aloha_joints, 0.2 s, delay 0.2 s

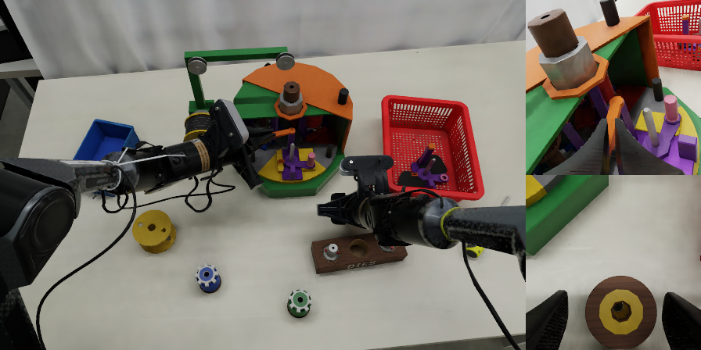R joints 33 103 -40 -70 17 100, 321 -158 44, 50 0 -87, -1 -100 -1, 62. L joints -20 117 -58 54 -45 -15, 419 10 136, 52 -79 -33, -85 -46 -25, 0. Camera -6 8 716, 51 1 -86, -1 -100 -2
[-0.345, 2.047, -1.005, 0.935, -0.781, -0.259, 0.00, 0.584, 1.790, -0.696, -1.218, 0.292, 1.749, 0.63]

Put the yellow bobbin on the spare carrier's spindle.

[-0.345, 2.047, -1.005, 0.935, -0.781, -0.259, 0.00, 0.583, 1.791, -0.699, -1.218, 0.293, 1.749, 0.32]
